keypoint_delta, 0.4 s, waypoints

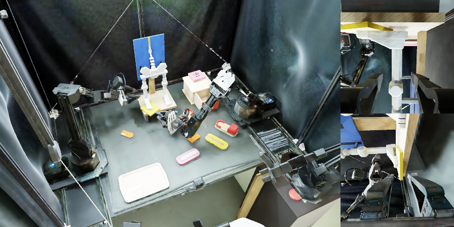R -69 1059 983, -70 10 70, 7 99 -7, 29. L -189 986 1079, 91 21 35, -36 0 93, 44. Camera 1153, 0 73 68, 100 0 0

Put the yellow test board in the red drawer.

R500500501500494499499503499 L499496498499498505502498497
